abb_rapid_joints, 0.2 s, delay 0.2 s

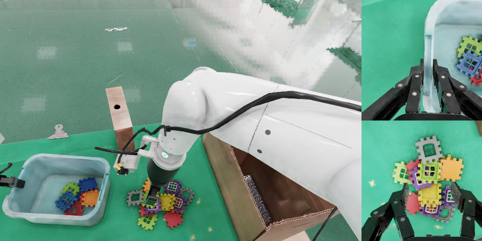R joints 101 -76 -88 54 -98 -72 62, 470 -87 117, 9 15 -98, 93 -37 2, 64. L joints -94 63 65 -32 103 64 -75, 566 282 108, 28 -14 -95, -26 -96 7, 13. Camera 222 -55 745, 60 -22 -77, -23 -97 10
T_ROB_R: MoveAbsJ [101.3,-75.8,-87.6,54.4,-98.3,-72.2,61.5], vmax, fine, tool0;
T_ROB_R: g_MoveTo 64.3;
T_ROB_L: MoveAbsJ [-93.5,62.7,64.9,-32.2,102.6,63.9,-74.7], vmax, fine, tool0;
T_ROB_L: g_MoveTo 13.5;

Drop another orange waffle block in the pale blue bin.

T_ROB_R: MoveAbsJ [100.3,-75.9,-88.3,49.1,-97.7,-73.3,57.2], vmax, fine, tool0;
T_ROB_R: g_MoveTo 64.1;
T_ROB_L: g_MoveTo 3.1;
